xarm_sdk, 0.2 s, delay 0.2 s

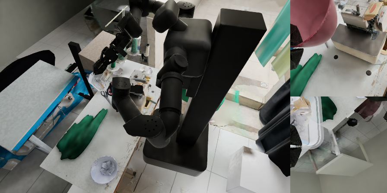R 438 188 505, 46 73 -50, 58 17 80, 2. L 315 210 351, 32 -34 -89, -25 87 -42, 4. Camera -22 780 1197, 16 -58 -80, -96 -26 0
right.set_servo_cartesian([438.1, 187.8, 504.7, 122.0, -20.2, 135.7])
right.set_gripper_position(16)
left.set_servo_cartesian([315.4, 210.2, 350.9, -154.6, 11.0, -158.8])
left.set_gripper_position(35)

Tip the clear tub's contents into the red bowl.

right.set_servo_cartesian([419.1, 184.6, 509.0, 115.3, -16.1, 141.5])
right.set_gripper_position(0)
left.set_servo_cartesian([315.5, 210.2, 351.0, -154.6, 11.1, -158.8])
left.set_gripper_position(0)
